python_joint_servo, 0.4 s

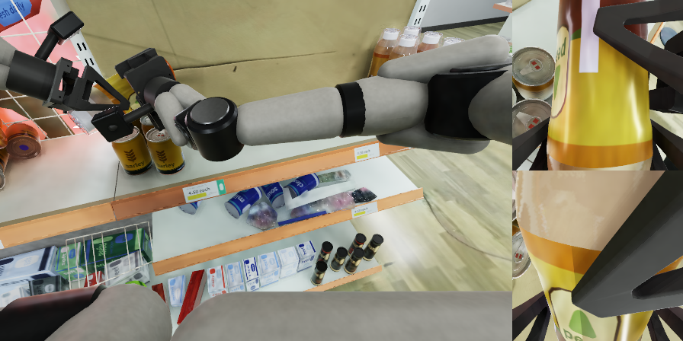R joints -70 2 -80 -102 -30 50 -11, 504 276 200, 74 65 -19, 2 26 97, 74. L joints 43 102 89 -106 88 72 -58, 453 313 189, 37 -67 -65, -57 -71 41, 70. Torso joints 621. Base. Camera 61 59 422, 70 1 -71, 0 -100 -2
right.servo_j([-1.228, 0.031, -1.389, -1.774, -0.518, 0.865, -0.198])
right.gripper.move(0.074)
left.servo_j([0.749, 1.775, 1.547, -1.849, 1.542, 1.257, -1.008])
left.gripper.move(0.070)
torso.move(0.621)
base.move(0.000, 0.000, 0.000)

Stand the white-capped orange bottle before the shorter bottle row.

right.servo_j([-1.228, 0.029, -1.387, -1.772, -0.521, 0.862, -0.196])
right.gripper.move(0.051)
left.servo_j([0.750, 1.775, 1.547, -1.848, 1.542, 1.258, -1.008])
left.gripper.move(0.054)
